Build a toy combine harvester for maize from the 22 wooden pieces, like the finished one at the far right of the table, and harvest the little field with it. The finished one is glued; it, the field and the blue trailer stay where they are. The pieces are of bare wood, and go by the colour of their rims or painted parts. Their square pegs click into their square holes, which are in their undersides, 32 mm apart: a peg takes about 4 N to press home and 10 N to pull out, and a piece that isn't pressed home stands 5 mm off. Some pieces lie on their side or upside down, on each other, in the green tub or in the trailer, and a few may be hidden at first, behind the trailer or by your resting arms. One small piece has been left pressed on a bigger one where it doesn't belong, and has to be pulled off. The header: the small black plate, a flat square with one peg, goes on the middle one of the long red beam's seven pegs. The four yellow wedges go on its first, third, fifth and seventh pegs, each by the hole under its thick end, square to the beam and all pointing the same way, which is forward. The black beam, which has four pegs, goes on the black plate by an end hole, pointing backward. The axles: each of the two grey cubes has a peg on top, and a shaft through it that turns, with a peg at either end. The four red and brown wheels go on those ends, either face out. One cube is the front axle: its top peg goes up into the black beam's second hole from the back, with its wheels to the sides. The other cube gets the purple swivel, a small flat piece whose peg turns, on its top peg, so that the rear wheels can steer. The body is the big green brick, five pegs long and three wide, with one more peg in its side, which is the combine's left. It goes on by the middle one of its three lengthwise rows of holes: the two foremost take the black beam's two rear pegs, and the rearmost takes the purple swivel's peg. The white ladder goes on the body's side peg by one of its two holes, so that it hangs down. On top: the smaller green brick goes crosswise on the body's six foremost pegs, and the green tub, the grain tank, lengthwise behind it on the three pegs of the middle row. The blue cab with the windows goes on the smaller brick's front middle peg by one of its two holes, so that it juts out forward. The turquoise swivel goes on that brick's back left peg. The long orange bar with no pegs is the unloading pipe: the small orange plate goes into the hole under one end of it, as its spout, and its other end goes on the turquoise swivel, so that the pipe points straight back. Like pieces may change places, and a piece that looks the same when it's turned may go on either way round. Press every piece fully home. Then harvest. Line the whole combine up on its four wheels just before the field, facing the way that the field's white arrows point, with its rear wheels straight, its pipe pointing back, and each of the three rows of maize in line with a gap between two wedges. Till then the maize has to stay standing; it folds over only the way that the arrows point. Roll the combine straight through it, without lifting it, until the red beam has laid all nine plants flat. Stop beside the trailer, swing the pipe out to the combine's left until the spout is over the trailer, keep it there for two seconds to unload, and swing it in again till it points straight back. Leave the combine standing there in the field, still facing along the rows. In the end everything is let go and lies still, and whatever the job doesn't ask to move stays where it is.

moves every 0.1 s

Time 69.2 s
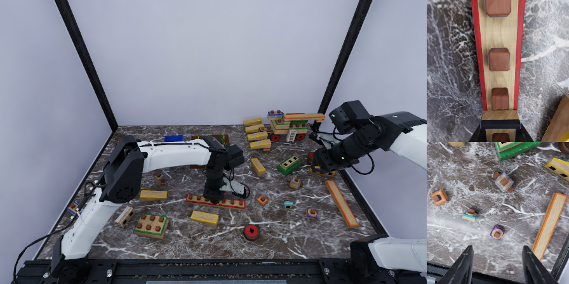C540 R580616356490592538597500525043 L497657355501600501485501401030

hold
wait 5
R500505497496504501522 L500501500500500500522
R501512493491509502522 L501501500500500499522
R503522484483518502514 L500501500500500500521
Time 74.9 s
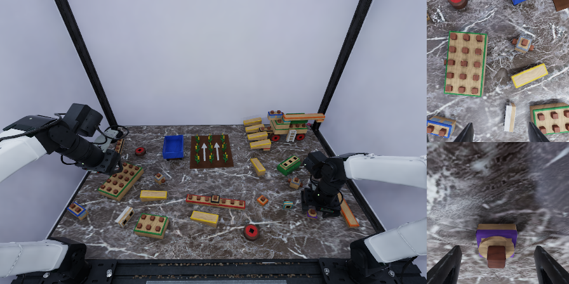C540 R583660340500600498597500475065 L416616358511591540596500474051

R499506505
R500505502
R501505501
R501505500
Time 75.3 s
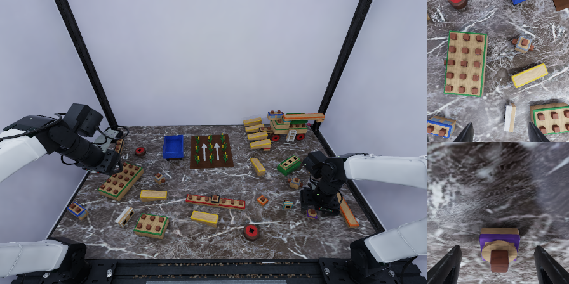C540 R583661341499600500597501475065 L416616358511591540596500474051

R501505500
R501504499
R501502500
hold
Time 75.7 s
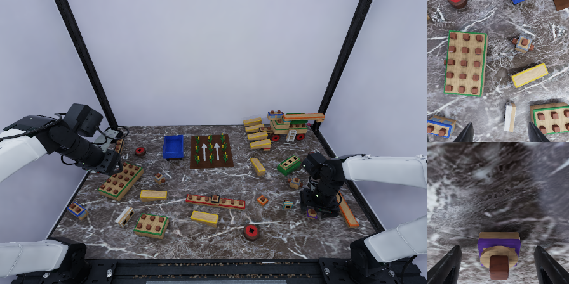C540 R583662341500600500597500474065 L416616358511591540596500474051

hold
hold
hold
R500500499500500500460
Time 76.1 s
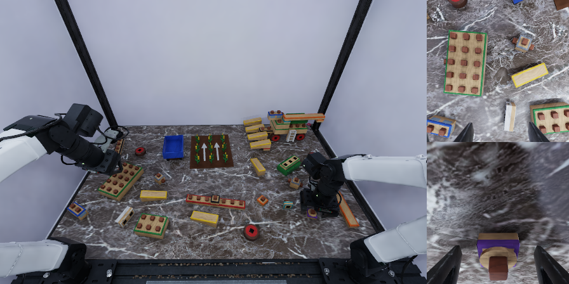C540 R583662341501600500596499474058 L416616358511591540596500474051

R500500499500500500460
R500500499499500500460
R500499500500500501470
R500499500500500501470
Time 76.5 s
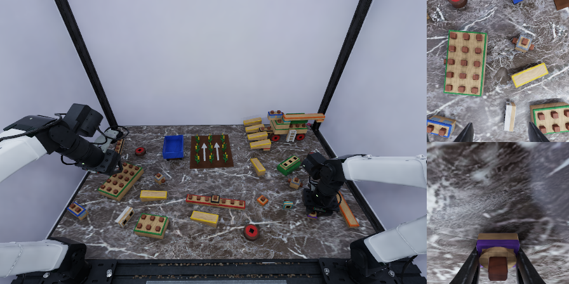C540 R583662341501600500597499474030 L416616358511591540596500474051

R500499500500500501470
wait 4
R499484502
R499469503
R494453520500504501490
R490443537500508501490
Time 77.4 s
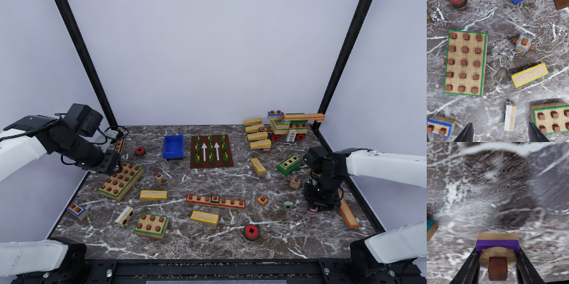C540 R582653345500600503596501473030 L416616358511591540596500474051

R486452553499513500490
R486468557496517500490
R488484554495519499490
R490490553495519500490
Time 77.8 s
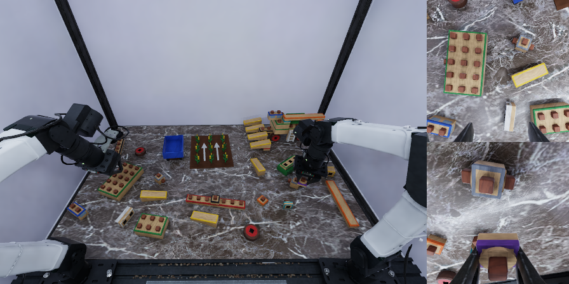C540 R577644365500600503592501461030 L416616358511591540596500474051

R494498538497516500490
R497505524498512500490
R502509508498508500490
R504508506499505500490
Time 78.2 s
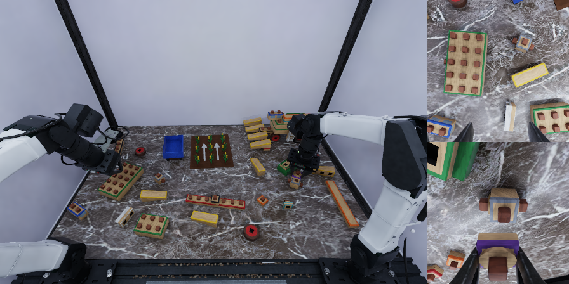C540 R576645372500600500588500453030 L416616358511591540596500474051

R506506507500504500490
R507507506500503500490
R505507504
R503506503
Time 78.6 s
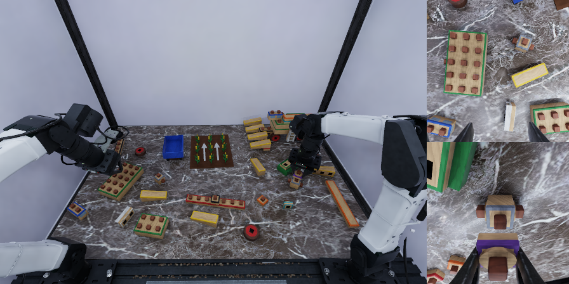C540 R577646373500600501587500451030 L416616358511591540596500474051

R502505501
R501505500
R502505500
R501505500
R501504500
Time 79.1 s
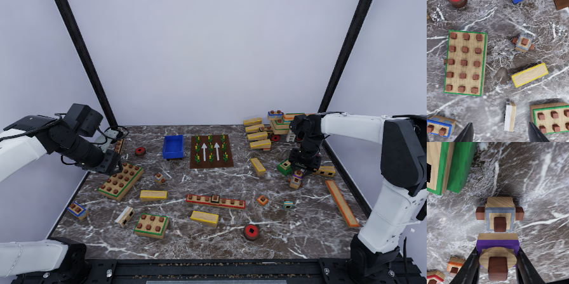C540 R578646373500600501587500450030 L416616358511591539596500474051

R501503500
hold
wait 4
R500503500
R501505501
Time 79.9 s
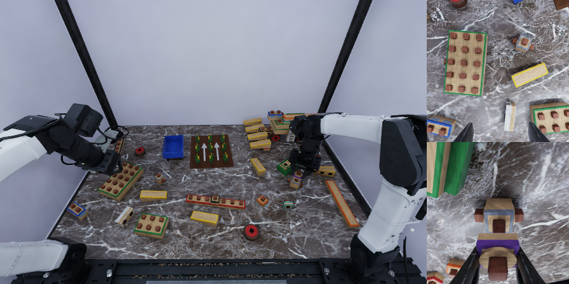C540 R578647373500600500587500450031 L416616358511591539596500474051

R501508501
R502508502
R501506502
R500503502
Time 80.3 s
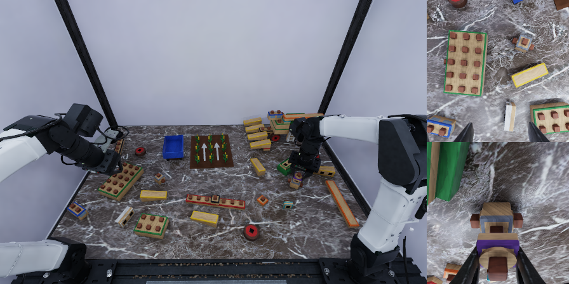C540 R578650373501600499586499450031 L416616358511591539596500474051

hold
hold
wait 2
R500502500
R500504500
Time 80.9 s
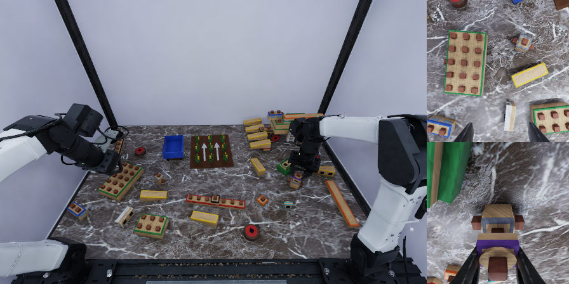C540 R578650374500600500586500449031 L416616358511591539596500474051

R500504500
R500502500
hold
hold
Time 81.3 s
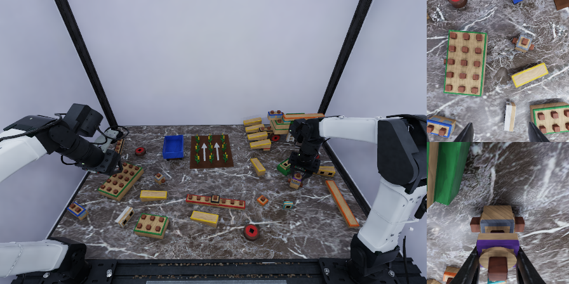C540 R578651374500600500586500450031 L416616358511591539596500474051

hold
R500501500
R500503500
R500503500
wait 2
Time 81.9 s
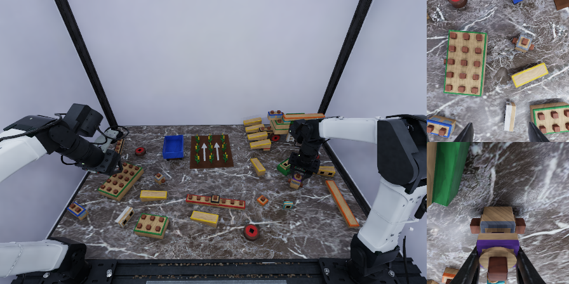C540 R578652374500600500587500450031 L416616358511591539596500474051

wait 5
R499501500
R499502500
R499503500
R498504500501500500490
R499506498500500499490
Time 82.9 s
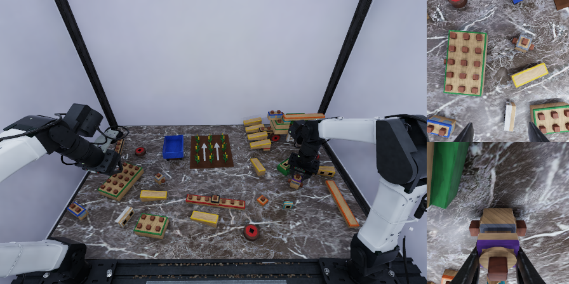C540 R578653374500600500587500450031 L416616358511591539596500474051

R499509496499500499490
R500511494497500499490
R501514492496500499490
R501512493496500499490
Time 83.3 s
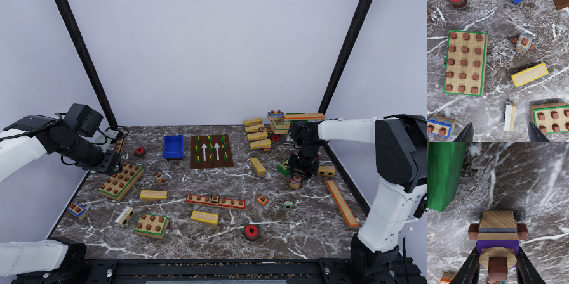C540 R578654374500600500587500450031 L416616358511591539596500474051

R500510493497500499490
R500510492496500499490
R500510492496500499490
R499503496499500499490
R498495500501500500490
R499495500
R499495500
R498495501
R498495501
R498495501
R498495501
R499496501
R499496502
R500496502
R500496502
R500496502
R500496501
R500496501
R500496501
R500497501
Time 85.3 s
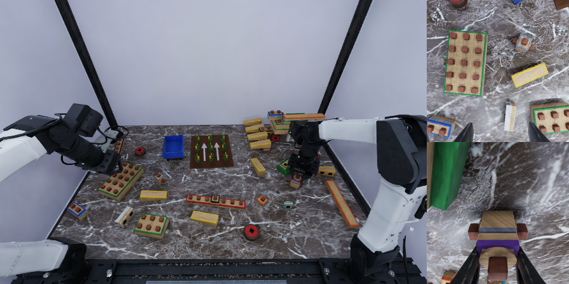C540 R578653374500600501587500450031 L416616358511591539596500474051

hold
hold
hold
hold
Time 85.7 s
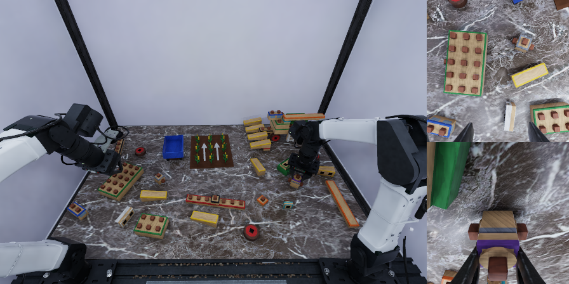C540 R578653374500600501587500450031 L416616358511591539596500474051

hold
hold
hold
R500503500500500499522 L507502498498507502537
R500505500500500499522 L513505495497514504537
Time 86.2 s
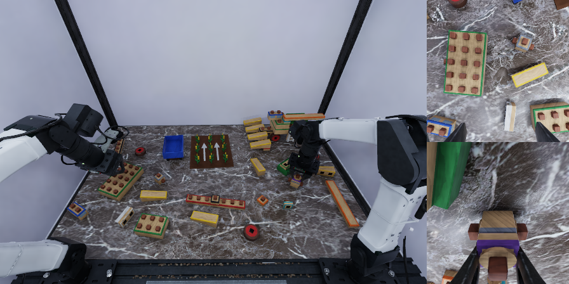C540 R578653374500600501587501450031 L416616358511591539596500474064

R500505500500500499521 L521508491495524507523
R500504500 L528509486494532509500
R500488500 L531510481493539511500
R500471500 L532509477493543512500
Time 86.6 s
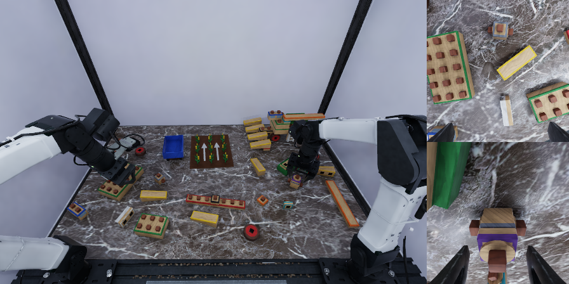C540 R578651374500600501586500450051 L425621353513595528583505445087

R500449498501497500500 L531507474493546512500
R500433495502494500500 L530506473493547512500
R502429482506484500500 L528506472493547512500
R503432472508475499500 L526508470493548511500
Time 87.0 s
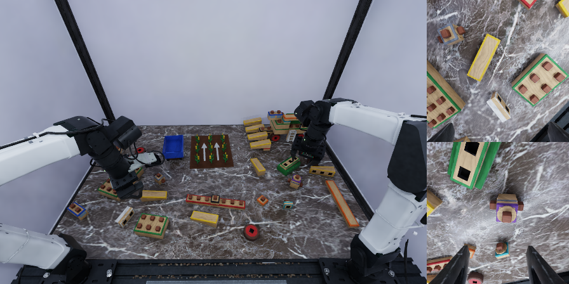C540 R577634377498600509588506452051 L433625346511598516554508416087

R504452463510467498500 L523512468493548511500
R504466464513463496500 L521515467493548511500
R504483469513463495500 L516530468493544510500
R503497473512464493500 L511544469493540509500
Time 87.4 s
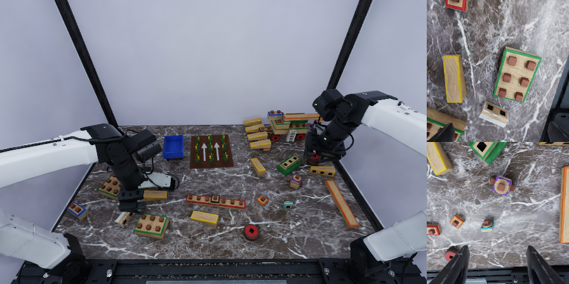C540 R579616364494597524598510484051 L442632336504600504505504400087

R502502482511468493500 L503547478494528507500
R500504489512471494500 L503541488497519503500
R499503494511475494500 L506522498500510499500
R498503496511477495500 L506510500501506498500
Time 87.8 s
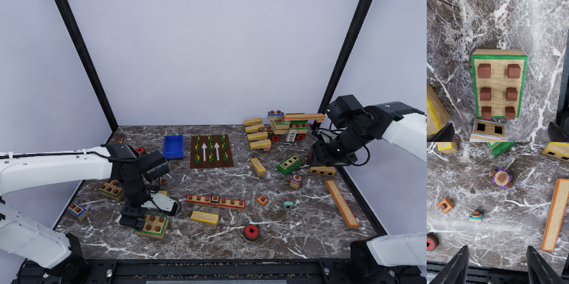C540 R580615357491594533599506509051 L442644332499600499487499401087

R497503498510480495500 L506502500501504498500
R498505498508483495500 L503501499500503499500
R497505501506487496500 L501501497499503500500
R497507505503491497500 L500501496499503501500
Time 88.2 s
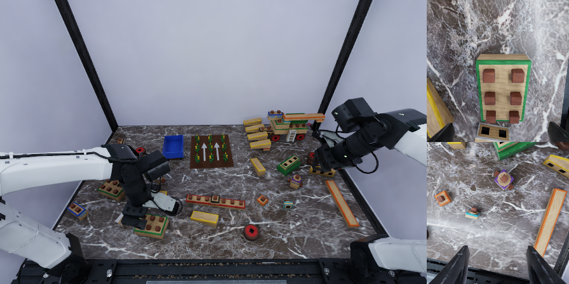C540 R580613355490592539598502521051 L443644332500600501486501401087

R497508507502494498500 L500501496
R497509507501495498500 L499501497
R497509507501496499500 L499501498
R497509507500497499500
